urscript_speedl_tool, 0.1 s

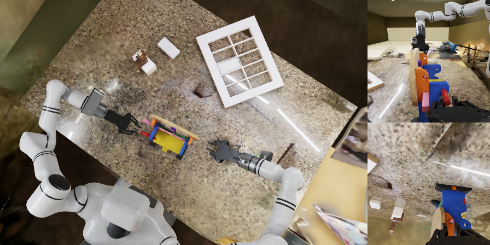R 111 1005 18, -74 58 34, -34 11 -93, 19. L -181 1024 87, 85 30 -43, -45 0 -89, 23. Camera 1163, 1 99 11, 100 -1 0

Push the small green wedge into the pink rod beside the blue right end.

speedl(in_tool([0.073, 0.025, -0.052, -0.22, 0.41, -0.46]), a=5) # right
rq_move(176) # right
speedl(in_tool([0.007, 0.002, -0.006, 0.00, 0.00, 0.00]), a=5) # left
rq_move(162) # left
